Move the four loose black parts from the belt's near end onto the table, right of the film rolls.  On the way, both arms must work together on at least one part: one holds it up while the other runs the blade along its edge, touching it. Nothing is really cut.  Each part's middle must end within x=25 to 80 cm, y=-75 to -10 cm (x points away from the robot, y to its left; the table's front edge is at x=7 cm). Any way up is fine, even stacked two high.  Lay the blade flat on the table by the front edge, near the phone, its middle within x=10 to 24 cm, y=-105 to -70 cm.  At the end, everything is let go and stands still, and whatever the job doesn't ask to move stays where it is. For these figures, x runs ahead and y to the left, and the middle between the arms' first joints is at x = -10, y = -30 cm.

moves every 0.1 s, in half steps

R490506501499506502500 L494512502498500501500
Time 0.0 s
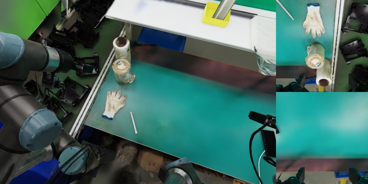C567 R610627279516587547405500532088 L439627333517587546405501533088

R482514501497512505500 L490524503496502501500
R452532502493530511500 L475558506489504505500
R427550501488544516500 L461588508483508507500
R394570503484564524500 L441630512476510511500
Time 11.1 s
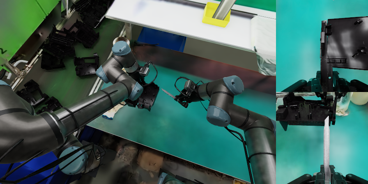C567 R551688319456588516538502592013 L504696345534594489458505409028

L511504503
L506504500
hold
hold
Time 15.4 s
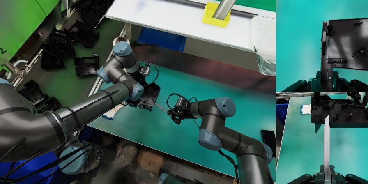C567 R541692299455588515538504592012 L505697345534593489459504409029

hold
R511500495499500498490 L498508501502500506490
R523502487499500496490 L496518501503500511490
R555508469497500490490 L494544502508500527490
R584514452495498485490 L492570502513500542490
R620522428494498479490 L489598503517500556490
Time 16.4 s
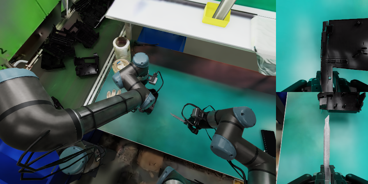C567 R567696285468594511537502593012 L504714346503600499459500409028

R696536380488494468490 L498582499503500511490
R698536379488494468490 L498564499
R698536379488494468490 L497550497
R698536379490494467490 L497536497
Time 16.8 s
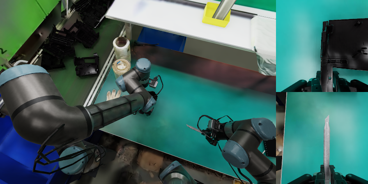C567 R591700271481598506534501594012 L503722346500600500459500409028

R698536379490494467490 L497524497
R698536379490496467490 L498516499
R699536379490496467490 L499510498
R692542383488496468490 L499506498
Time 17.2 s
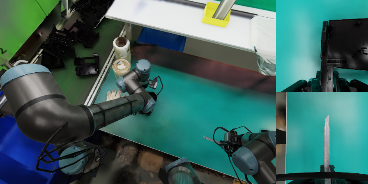C567 R615704258495600502533500595012 L503724346500600500459500409028

R687548387488496468490 L499506498
R667556397491496476490 L499504498
R649564407493498483490 L498504499
R624582421495498491490 L498504499
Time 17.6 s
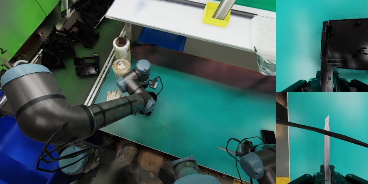C567 R634709247505600498531500595012 L503724346500600500459500409028

R605596433 L498504499
R580600447 L498504499
R562598456 L498504499
R541582471 L499504498
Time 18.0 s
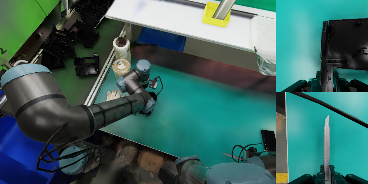C567 R647720239507600497531500595012 L503724346500600500459500409028

R523566480 L499504498
R512550490
R505540494
R501528498
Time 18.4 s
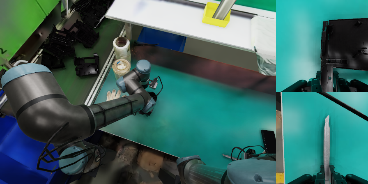C567 R650728237507600497531500595012 L503725346500600500459500409028

R499518498
R498512499500500500540 L500500500500500500530
R498506499500500500540 L500500500500500500530
R498504499500500500540 L500500500500500500530
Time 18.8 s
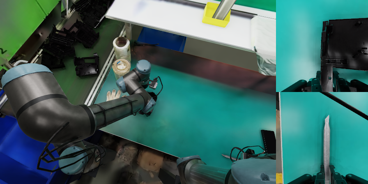C567 R650730237507600497531500595018 L503725346500600500459500409030

R498502499500500500540 L500500500500500500530
R498502499500500500531 L500500500500500500526
R496502501500500500517 L500498500500500500511
hold
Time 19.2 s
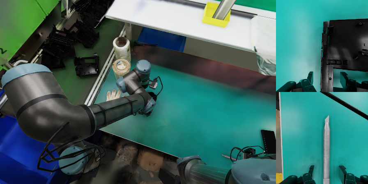C567 R650730236508600497531500595053 L503725346500600500459500409058

hold
hold
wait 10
R502488499 L500488500
R502478499 L500476500
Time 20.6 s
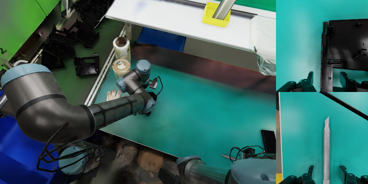C567 R649730237507600497531500595054 L503724346500600500459500409058

R502444499 L500438500500500500530
R502414499 L500406500500500500530
R502374499 L493372496500500500530
R502342499 L483348493500500500530
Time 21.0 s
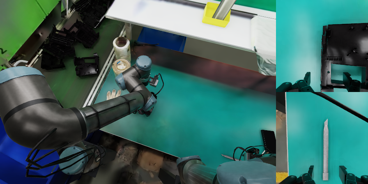C567 R650721237507600497531500595054 L503714346500600500459500409076

R502336499 L450362480500516500519
R499336498 L417384469500530500500
R499366498 L370422452500552500500
R498396499 L335454437500570500500
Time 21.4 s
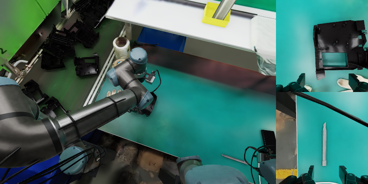C567 R650704237507600497531500595054 L497700344500600500452500412088

R498432499 L308478426498582501500
R500460500 L293492418498590501500
R500478500 L287500416498594501500
R502488499 L283502413500594500500
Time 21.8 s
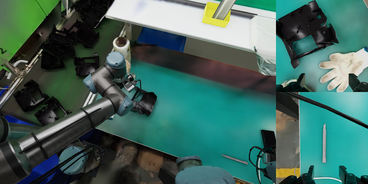C567 R650696237507600497531500595054 L471697334500600500422500438088

R502494499 L282504414500596500500
R502496499 L281504412500596500500
L281506412500596500500
L283506411498596501500
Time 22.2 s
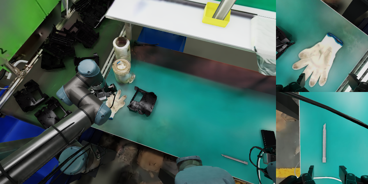C567 R650696237507600497531500595054 L445697324500600500404501474088

L283506411499596502500
L283504411499596502500
L283504411500596500500
L283504411500596500500
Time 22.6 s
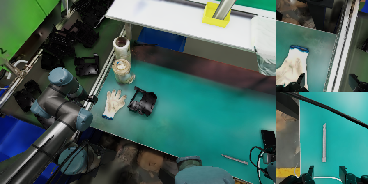C567 R650696236507600497531500595054 L418697314500600500401500514088

L285504411500596500500
L284506409500596500500
L301516414498588501500
L317524420498582501500
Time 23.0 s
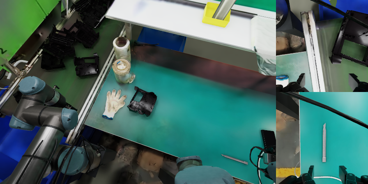C567 R650695236507600497531500595054 L394697305500600501413500549088

L357534437498568501500
L400542453498552501500
L441536470500534500500
L468526483500520500500
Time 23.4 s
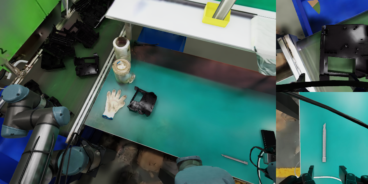C567 R650695236507600497531500595054 L380700299500600500426500567088

L484518490500510500500
L492510494
L497508497
L499506496
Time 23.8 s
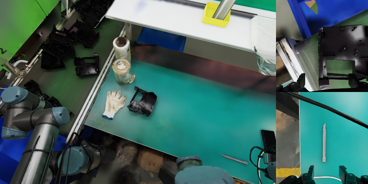C567 R650695236507600497531500595054 L379702298500600501429500571088

L499504498
L499504498
L499504498
L499504498
L499504498
L499504498
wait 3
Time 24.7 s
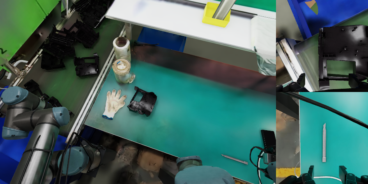C567 R650695236508600497531500595054 L378703298500600500429500571088

hold
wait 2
L502506499500500500470
L503514497500500500470
L506538494500500500470
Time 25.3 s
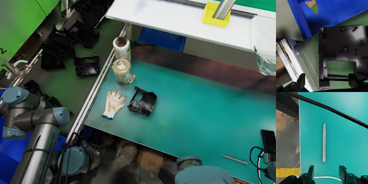C567 R650695236508600497531500595054 L379703298500600500429500571082

L510560493
L508578493500500500482
L506590494
L503584497
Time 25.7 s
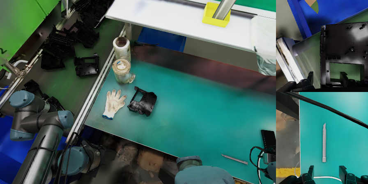C567 R650695236507600497531500595054 L379712297500600500429500571058

L501576498
L502562499
L502550499
L502534499
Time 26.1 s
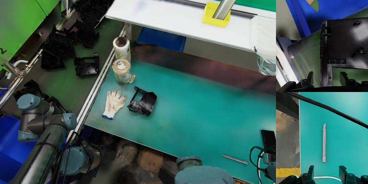C567 R650695236507600497531500595054 L380719297500600500429500571058

L500520500
L500510500500500500460
L500504500500500500460
L500502500500500500460
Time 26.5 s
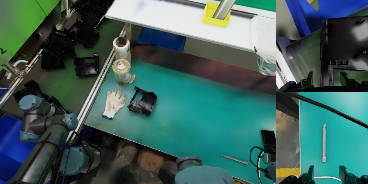C567 R650695236507600497531500595054 L380722297500600500429500571053

hold
L500500500500500500460
L500500500500500500468
L500500500500500500472
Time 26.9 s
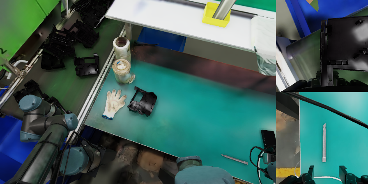C567 R650695236507600497531500595054 L380722297500600500429500571028

L500500500500500500472
L500500500500500500472
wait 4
L500492500
L500482500
L500456500
L501430502
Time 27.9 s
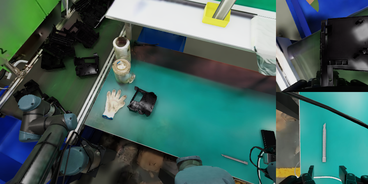C567 R650695236507600497531500595054 L380720296500600500429500571028

L501396502
L501370502
L501364502
L501366502
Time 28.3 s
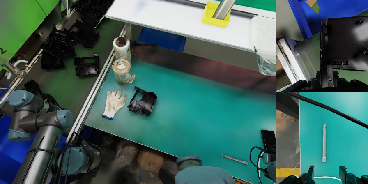C567 R650695236507600497531500595054 L380706297500600500429500571028

L500392500
L500414500
L500444500
L500466500
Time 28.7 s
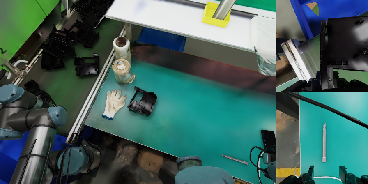C567 R650695236507600497531500595054 L380696297500600500429500571028

L501480502
L501490502
L501494502
L501496502
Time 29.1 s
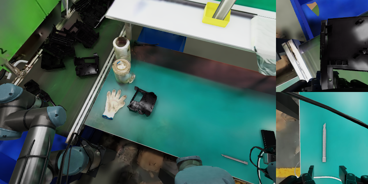C567 R650695236507600497531500595054 L380694297500600500429500571028

L501496502
L501496502
L501496502
hold
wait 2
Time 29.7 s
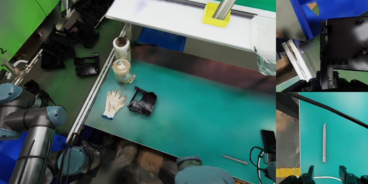C567 R650695236507600497531500595054 L380694297500600500429500571028

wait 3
L511498503
L523496506500504500490
L559490516500510500490
L590482523500516500490
L634474535500524500490
